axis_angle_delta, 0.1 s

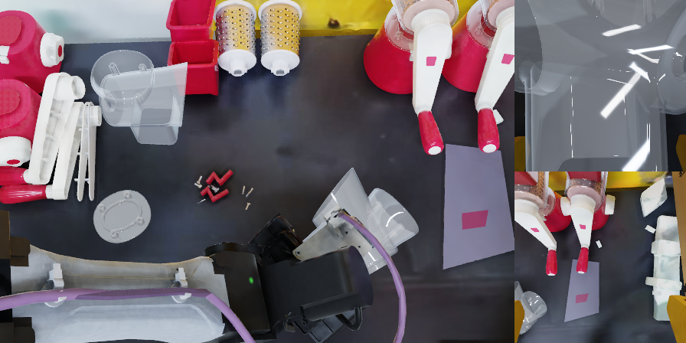R 278 -347 326, 50 3 -86, 2 -100 -2, 93. L 134 -67 32, 40 -37 -84, -75 -66 -6, 93. Camera -14 4 726, 37 0 -93, 1 -100 0

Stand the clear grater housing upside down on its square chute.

left position: 0.0 0.0 0.0; gripper: 5.3
